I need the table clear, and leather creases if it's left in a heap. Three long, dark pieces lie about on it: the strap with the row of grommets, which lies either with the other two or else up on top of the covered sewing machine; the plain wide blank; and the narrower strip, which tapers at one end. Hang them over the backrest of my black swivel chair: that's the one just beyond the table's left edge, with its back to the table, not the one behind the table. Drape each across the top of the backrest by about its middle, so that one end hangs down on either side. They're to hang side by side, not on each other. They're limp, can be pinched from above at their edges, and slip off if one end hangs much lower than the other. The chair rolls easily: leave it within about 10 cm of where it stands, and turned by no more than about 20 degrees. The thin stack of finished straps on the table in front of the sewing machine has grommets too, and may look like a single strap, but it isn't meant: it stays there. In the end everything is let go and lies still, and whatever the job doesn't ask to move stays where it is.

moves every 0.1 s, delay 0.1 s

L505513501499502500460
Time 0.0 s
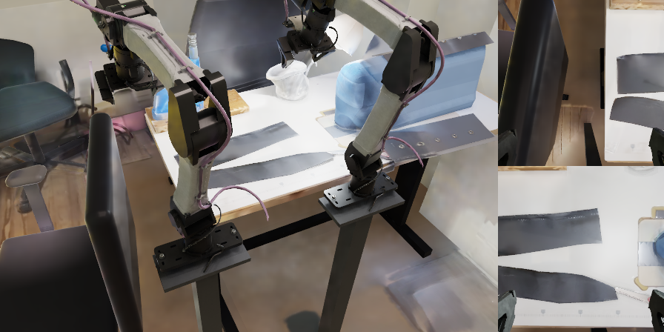C540 R533629511482590539591501541090 L431627462480589542591500542090

L510527502499504499460
L515537503498505499467
L515535505500506501487
L514531508502506502493
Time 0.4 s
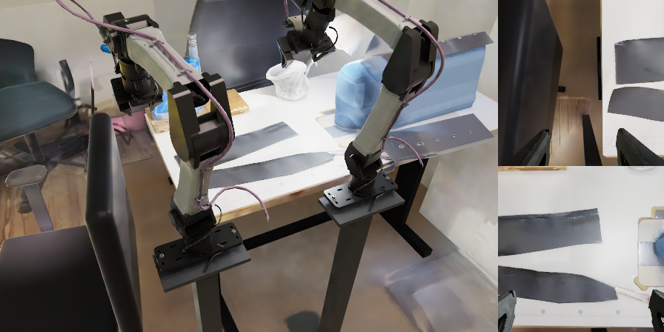C540 R533629511482590539591501541090 L436639461486592537593499537038

L512530509503505503500
L511531510503505502500
L511531510502504502500
L510531510502504502500
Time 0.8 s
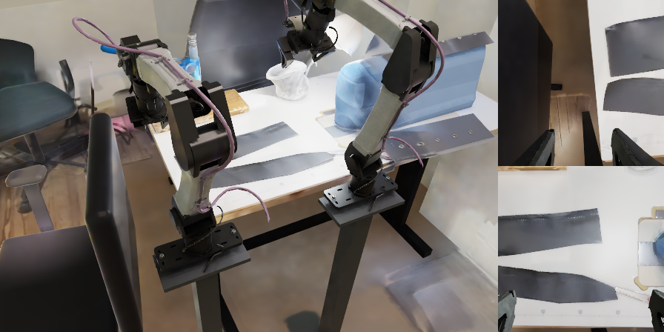C540 R533629511482590539591501541090 L441652462489593536595499530038

L511532510503504502500
L511532510503504502500
L511532510503504502500
L511531511503504502500
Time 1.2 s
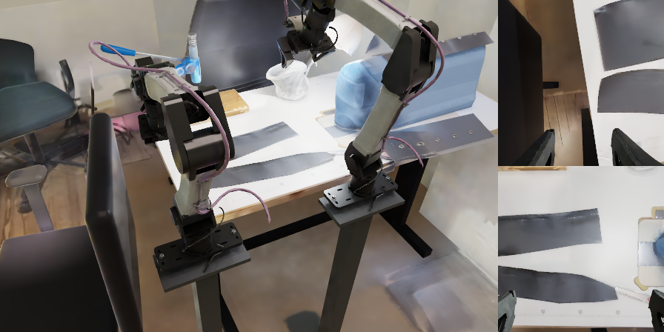C540 R533629511482590539591501541090 L446665463492594534597499524038

L510532511503503502500
L508534511503503502500
L507536511503502501500
L503524510503501501500
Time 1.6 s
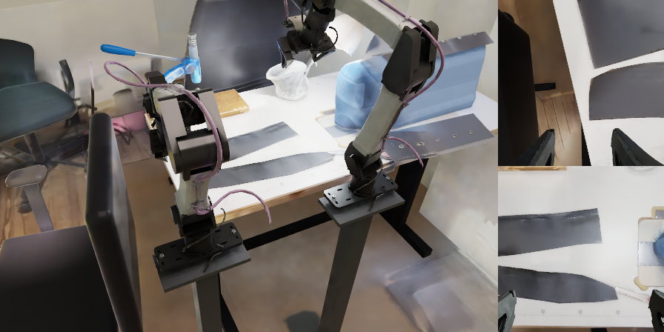C540 R533629511482590539591501541090 L450676463494594534598499519038

L502521510503500501500
L500518511504500502500
L502522508
L501516505
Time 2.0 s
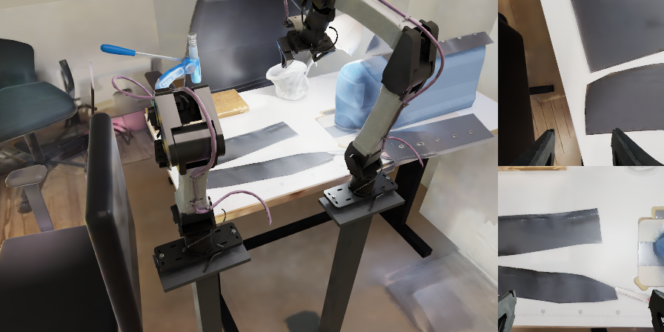C540 R533629511482590539591501541090 L452686464495594534599499517038

L500512506
L499509507503500501500
L500512505
L500512503
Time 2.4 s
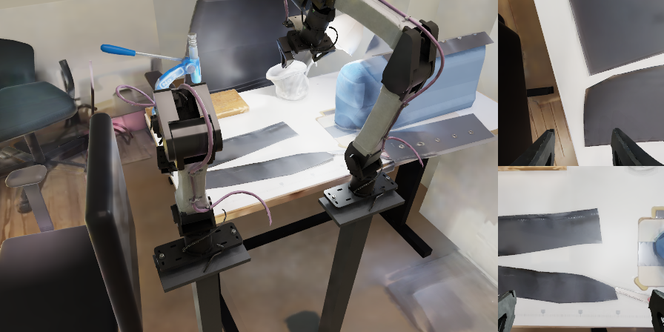C540 R533629511482590539591501541090 L452689465494593535599500517038

L500510503
L500509503
L501509503
L501509502
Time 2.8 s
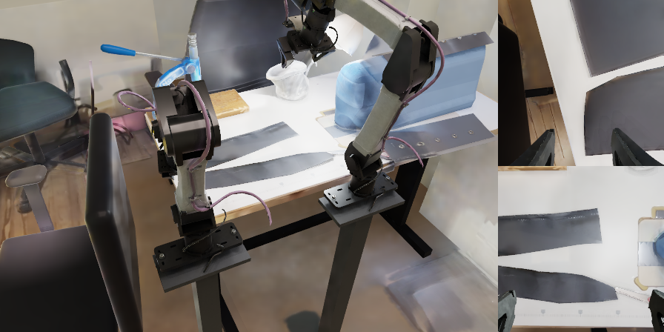C540 R533629511482590539591501541090 L452693465494593535599500517038

L501506502
L500503502
L500501502
hold
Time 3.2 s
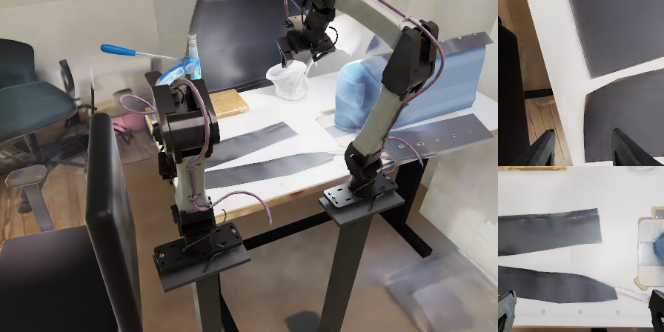C540 R533629511482590539591501541090 L452694466494593536599500517038

L501502500
L501502500
L501502499
hold
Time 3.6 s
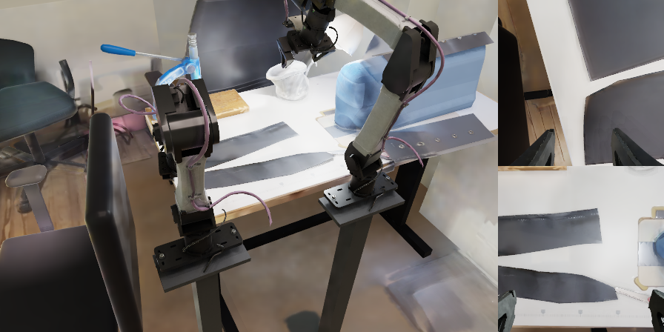C540 R533629511482590539591501541090 L452694466494593536599500516038

hold
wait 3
L500502500
L501506499
L501508499
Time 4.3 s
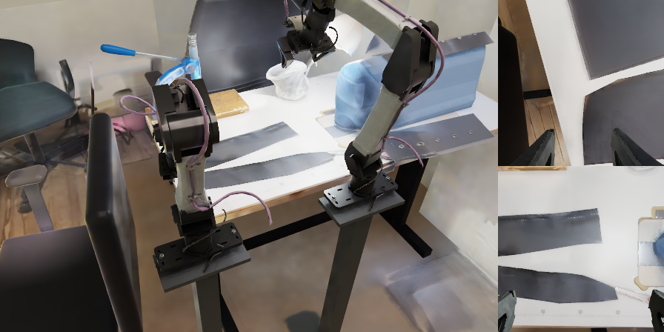C540 R533629511482590539591501541090 L452695466494593536599500517038

L501509499
L501508500
L501508501500499500500
L500508501
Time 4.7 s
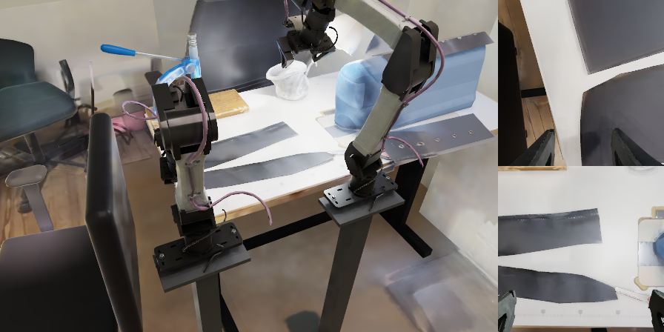C540 R533629511482590539591501541090 L453698465494594535599500517038

L500507502
L500507501
L500500500
hold
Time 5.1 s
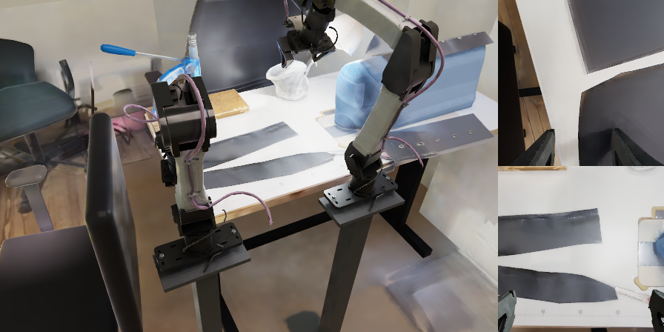C540 R533629511482590539591501541090 L453700465494594535598500518038

hold
L500498499
L500497499
L500496498
L500497498
L500498498499500500462
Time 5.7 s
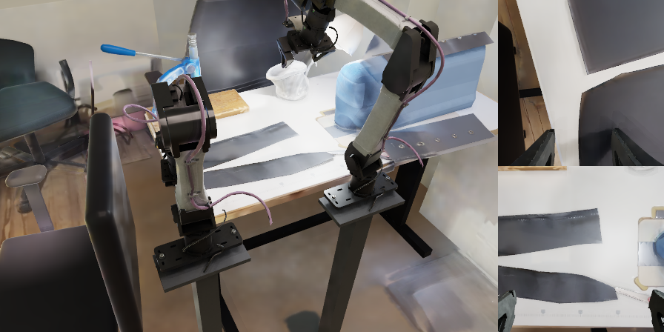C540 R533629511482590539591501541090 L453699465494593535598500518038

L501498497499500500462
L501499497499500499484
L501498498499500499492
L500498498499500499492
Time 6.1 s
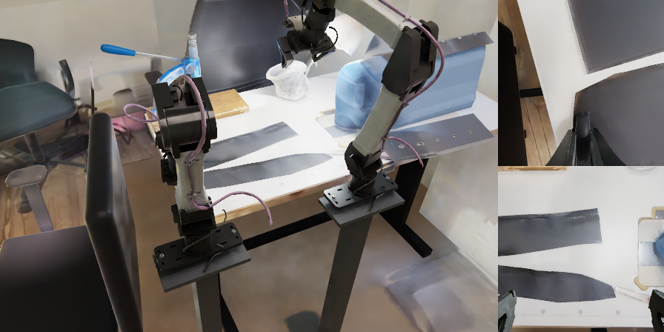C540 R533629511482590539591501541090 L453699465494594535598500518009

L500498499500500500492
hold
hold
hold
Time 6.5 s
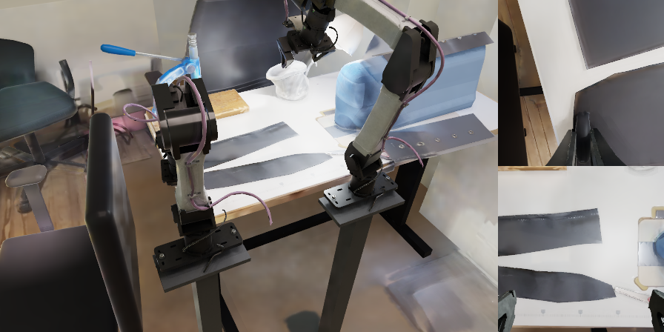C540 R533629511482590539591501541090 L454699464494594534598500518009

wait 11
L499475501
L499451501
L499430502
L501426497
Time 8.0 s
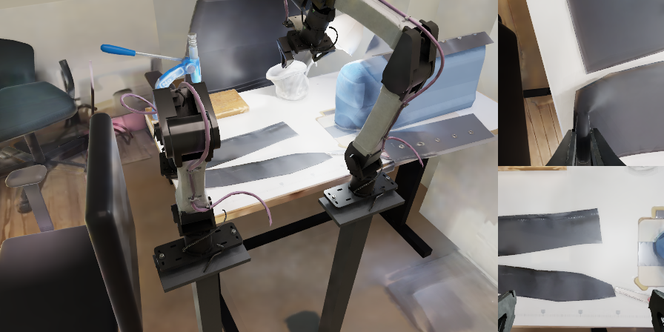C540 R533629511482590539591501541090 L452685467492591540598501518009

L504433487493500498492
L506439480490500497492
L503441472490499498492
L500441465491498499492
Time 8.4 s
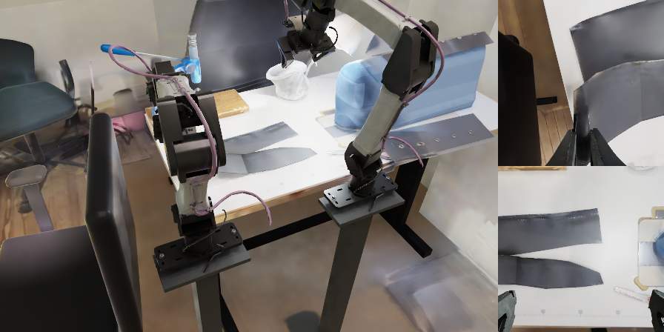C540 R533629511482590539591501541090 L452660469492591541598501518009

L495453454491497500492
L492465446491497501492
L491482443490497502492
L491490445491498502492
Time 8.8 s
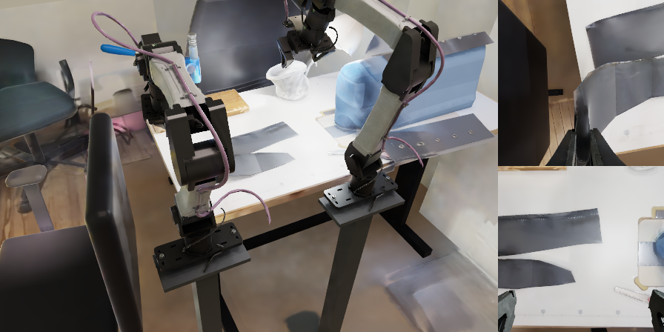C540 R533629511482590539591501541090 L448646459488591539597503523009

L496497462493501501492
L495498465494501501492
L493498465496502502492
L490497459497500503492
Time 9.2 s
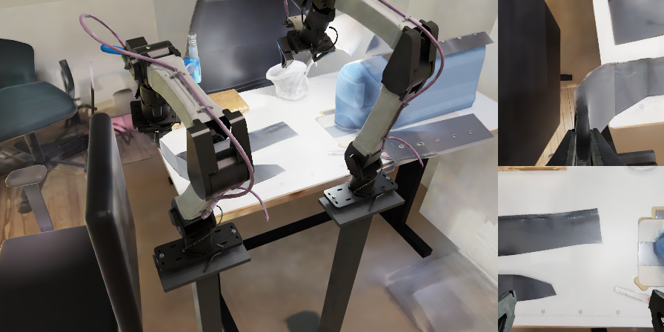C540 R533629511482590539591501541090 L445644445483593533596507528009

L491497458498501503492
L492498461497503502492
L490500463497505501492
L486500468498507501492
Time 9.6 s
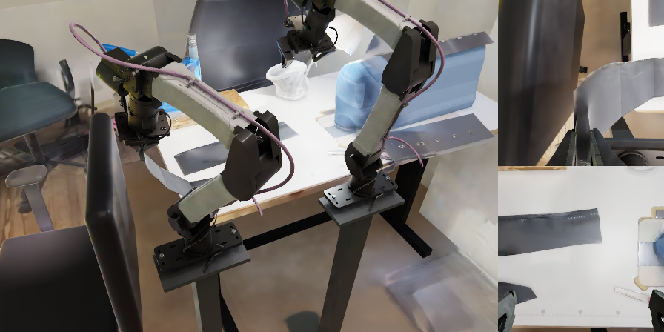C540 R533629511482590539591501541090 L438642430474592529592514538009

L482498472499508502492
L477497479500510503492
L472497483501510504492
L466497487501510504492
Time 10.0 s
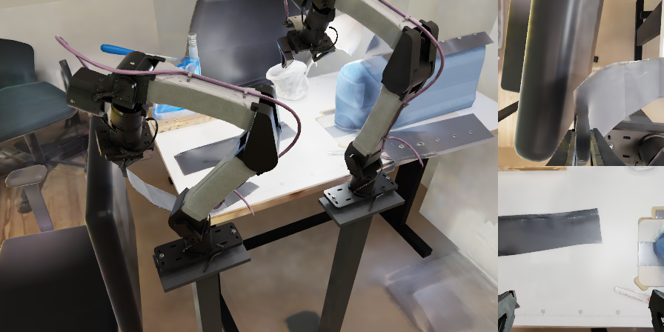C540 R533629511482590539591501541090 L430642417472593524590517541009

L460496490502508506492
L455495493502507507492
L452494493502505508492
L451493494502504508492
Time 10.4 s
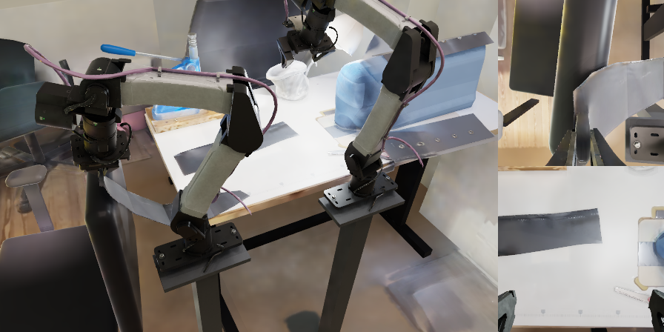C540 R533629511482590539591501541090 L420643412472593523591517538009

L450493493502503509492
L449495492502502508492
L449496492502501508492
L449497492502501507492
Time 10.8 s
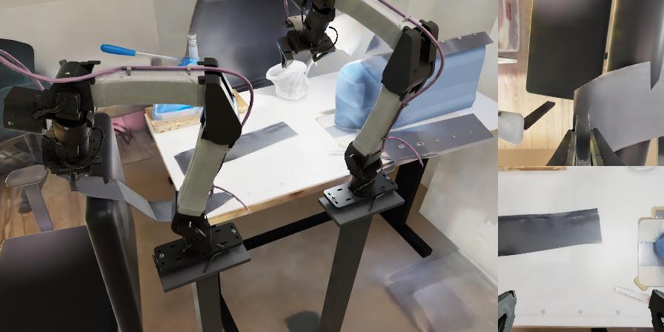C540 R533629511482590539591501541090 L407643409469592523590522537009

L449498491503501507492
L450502491503502505492
L449504490503502504492
L450509491504503502492
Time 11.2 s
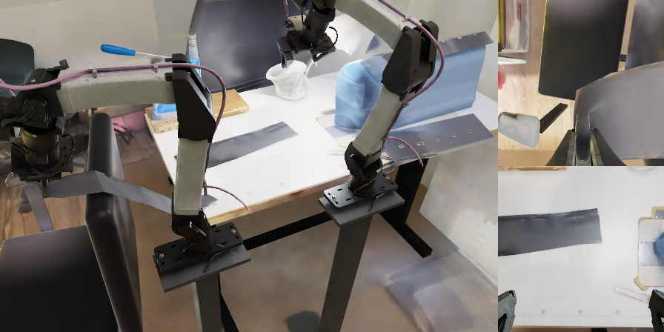C540 R533629511482590539591501541090 L393645405467592522590524537009

L452513492504503501492
L456519492505504498492
L459523493505505496492
L463528494506505494492
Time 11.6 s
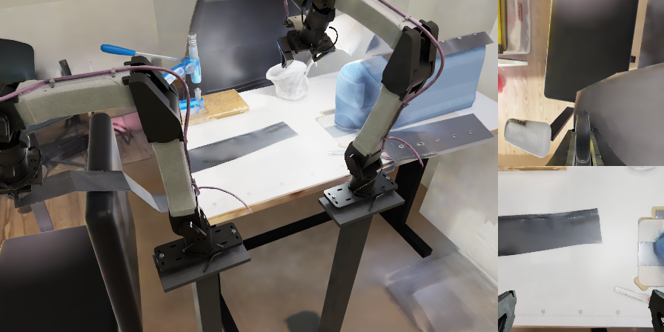C540 R533629511482590539591501541090 L379650401470592524591521536009

L468531495507506492492
L475535497507506491492
L480538499508506490492
L489542501507506490492
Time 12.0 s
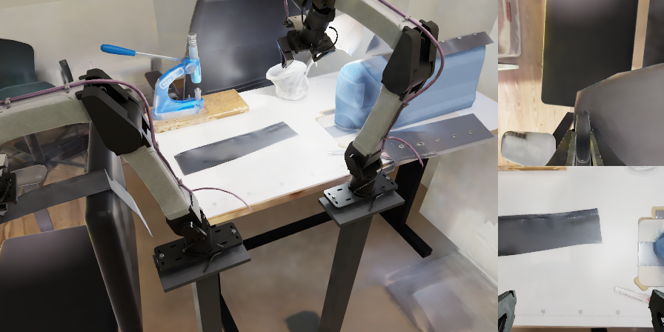C540 R533629511482590539591501541090 L368660399478594527594512533009

L492544501507505491492
L499545502506504493492
L504545504506503495492
L511544507505503496492
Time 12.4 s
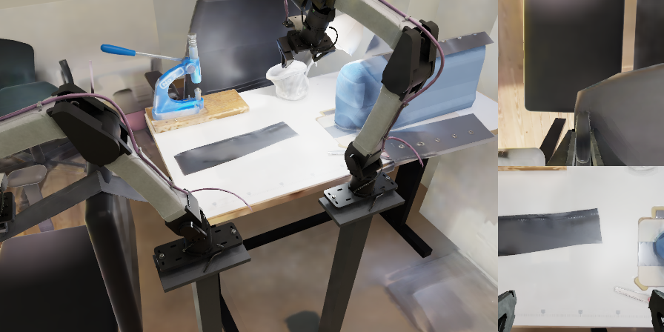C540 R533629511482590539591501541090 L367672398488594530596503529009

L515542508505502497492
L513535507504502498492
L507522506504501500492
L504514506504501502492
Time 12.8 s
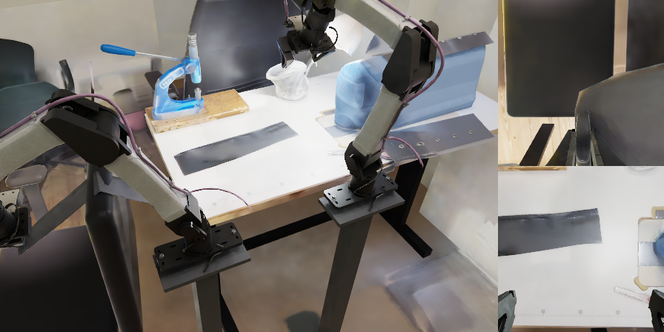C540 R533629511482590539591501541090 L372685399493595532596497528009

L505512506504501502492
L507513506503501502492
L506509506503501502492
L504505505503501503492
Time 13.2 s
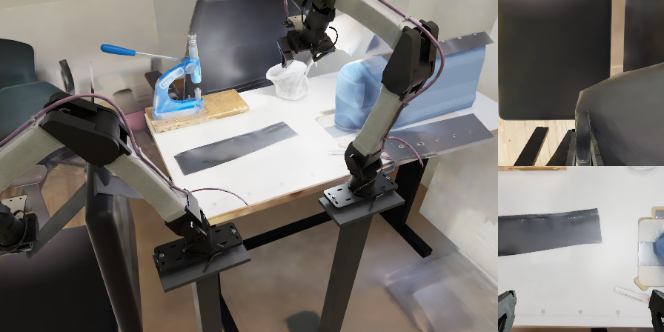C540 R533629511482590539591501541090 L374690400494594533596497528009

L504503505503501503492
L504504506503501502492
L505505506503501502492
L504503505503501502492
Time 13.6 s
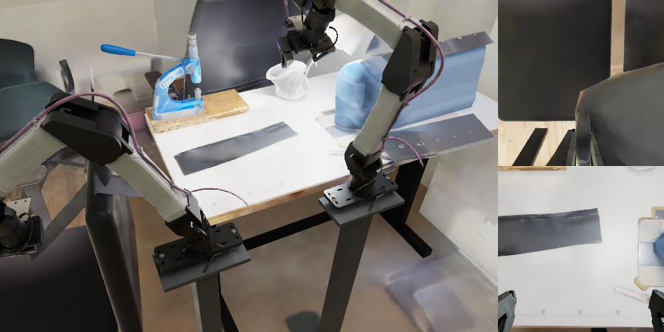C540 R533629511482590539591501541090 L375691400493594532596498528009

L503501505503501502492
L501498505503501502492
L501498505503501502492
L502498505503501501492
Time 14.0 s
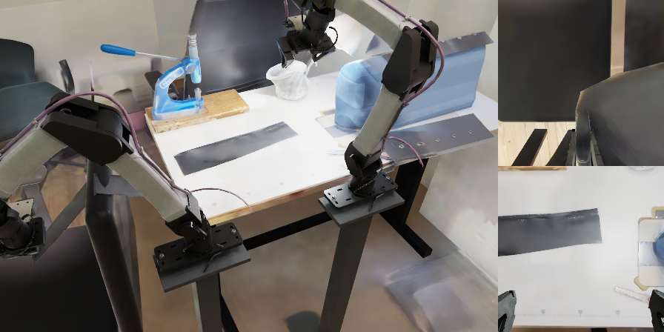C540 R533629511482590539591501541090 L375692400492594533596498528009

L502499505503501501492
L502499504
L502499503
L502499502
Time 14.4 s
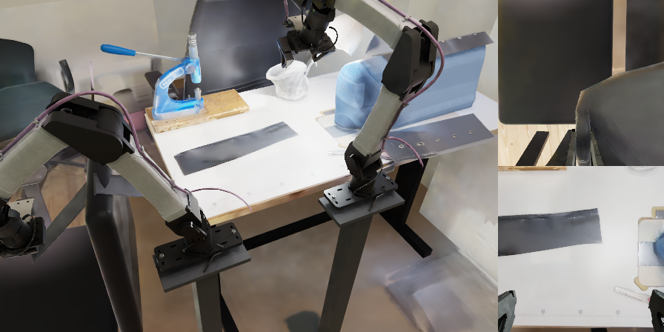C540 R533629511482590539591501541090 L375692401491594534596500527009

L502499501
L502500501
L502500500
L502500500
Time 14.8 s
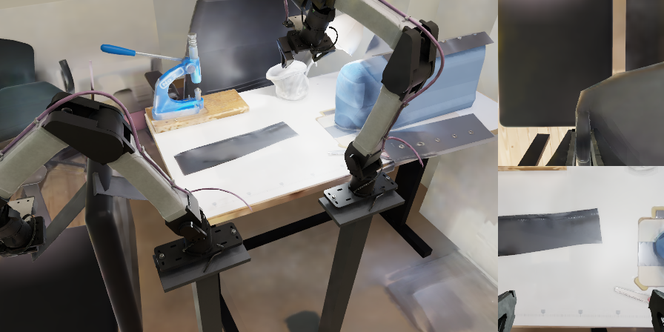C540 R533629511482590539591501541090 L375691402491593535596500527009

L502500500
L502500500
hold
L502500500
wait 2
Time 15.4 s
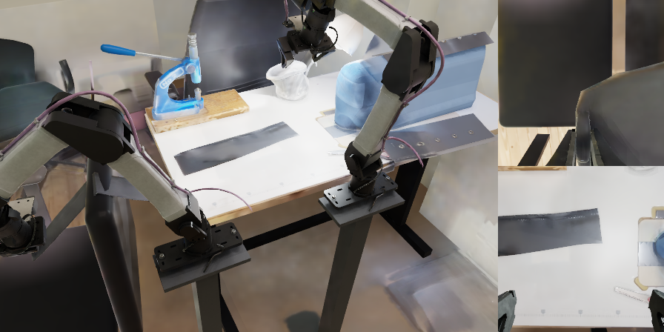C540 R533629511482590539591501541090 L375691402491593535596500527009

hold
hold
hold
hold
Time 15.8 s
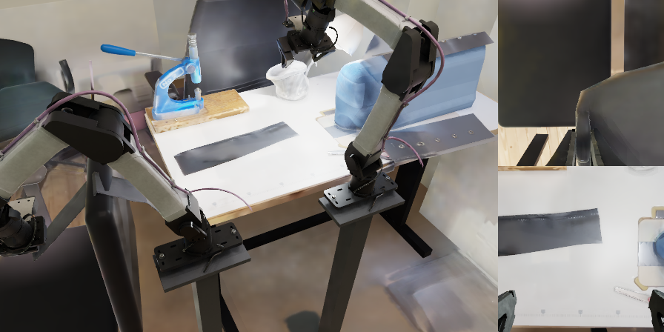C540 R533629511482590539591501541090 L376691402491593535596499527009

hold
hold
hold
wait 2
L500500499500500500529
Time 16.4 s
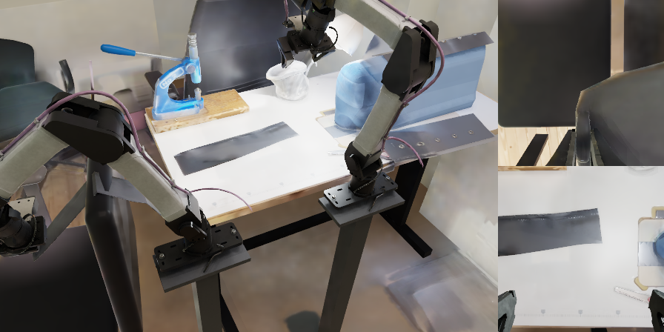C540 R533629511482590539591501541090 L376691402491593535596499527009

L500500499500500500529
L500500500500500500522
hold
hold
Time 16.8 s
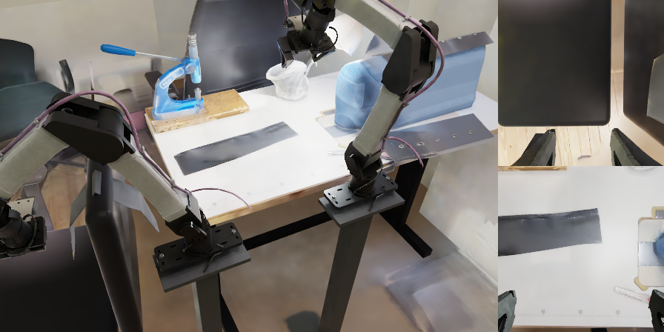C540 R533629511482590539591501541090 L376691401491593535596499527037

hold
hold
hold
hold
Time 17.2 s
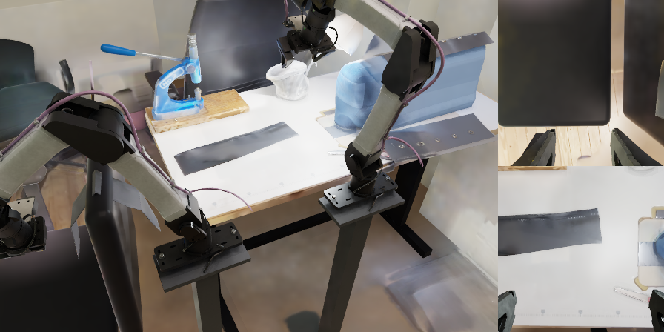C540 R533629511482590539591501541090 L376691401491593535596499527037

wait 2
L504477501
L508453502
L511431503
L509419503
